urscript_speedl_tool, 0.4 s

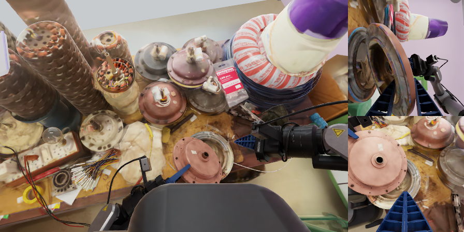R 220 662 179, -68 71 18, 26 0 97, 0. L 44 672 94, 79 -12 60, -10 -99 -7, 32. Camera 808, 0 92 38, 100 0 0

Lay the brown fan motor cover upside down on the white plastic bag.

speedl(in_tool([0.000, 0.000, 0.000, 0.00, 0.00, 0.00]), a=5) # right
rq_move(255) # right
speedl(in_tool([0.002, 0.037, 0.005, 0.01, 0.00, 0.00]), a=5) # left
rq_move(255) # left
